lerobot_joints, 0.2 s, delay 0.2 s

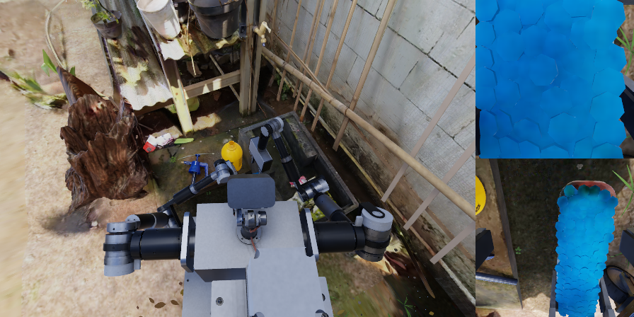R joints 145 -100 -112 -79 23 131 105, 449 -82 321, -4 8 -100, -93 -36 1, 73. L joints -112 -97 154 -109 -19 103 -4, 386 1 249, 10 -32 -94, -94 -34 1, 50. Camera -198 40 1450, 53 -2 -85, -4 -100 0
{"right_j1.pos": 144.9, "right_j2.pos": -99.9, "right_j3.pos": -112.1, "right_j4.pos": -78.5, "right_j5.pos": 23.4, "right_j6.pos": 130.9, "right_j7.pos": 105.3, "right_grip.pos": 89, "left_j1.pos": -111.8, "left_j2.pos": -96.7, "left_j3.pos": 154.0, "left_j4.pos": -108.9, "left_j5.pos": -19.1, "left_j6.pos": 103.1, "left_j7.pos": -3.7, "left_grip.pos": 60}

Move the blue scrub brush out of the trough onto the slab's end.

{"right_j1.pos": 156.3, "right_j2.pos": -99.7, "right_j3.pos": -116.0, "right_j4.pos": -67.4, "right_j5.pos": 24.3, "right_j6.pos": 129.5, "right_j7.pos": 96.8, "right_grip.pos": 38, "left_j1.pos": -111.8, "left_j2.pos": -96.7, "left_j3.pos": 154.0, "left_j4.pos": -108.9, "left_j5.pos": -19.1, "left_j6.pos": 103.1, "left_j7.pos": -3.7, "left_grip.pos": 9}
